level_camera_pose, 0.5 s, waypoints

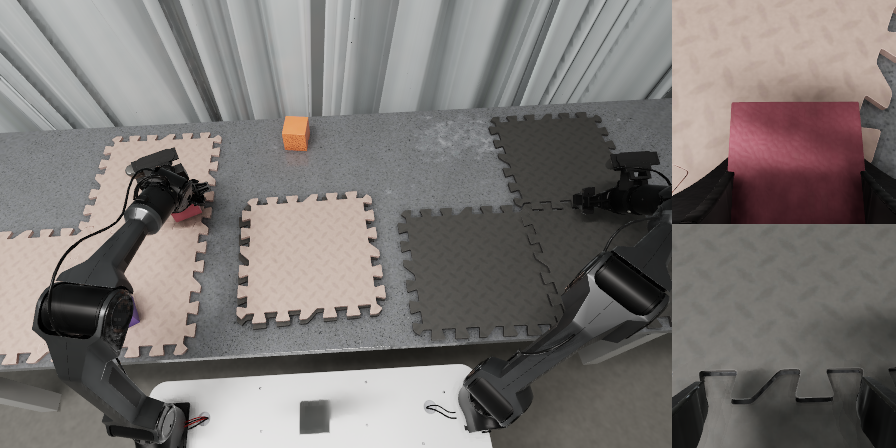R 568 746 522, -2 80 60, 100 -1 5, 87. L -362 738 523, -23 82 52, 91 -2 42, 55. Camera 795, -2 85 52, 100 2 0
R642687380498580560600499505087 L410685381477582552591498542055

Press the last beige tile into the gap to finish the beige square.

R642686380498580560600499505088 L410687380476583550590500543100
